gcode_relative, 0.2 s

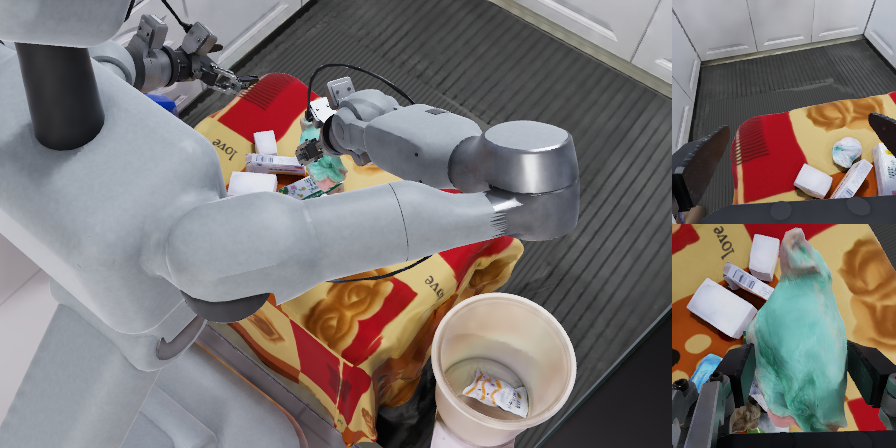R 413 18 668, 17 45 -88, 91 -41 -4, 64. L 425 210 769, 81 -13 -57, -15 -99 1, 100. Camera -207 -530 1810, 39 32 -86, 63 -78 0

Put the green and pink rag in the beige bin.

T1 G91 G1 X0.1 Y0.4 Z0.1 A0.0 B0.0 C0.0 S55.8
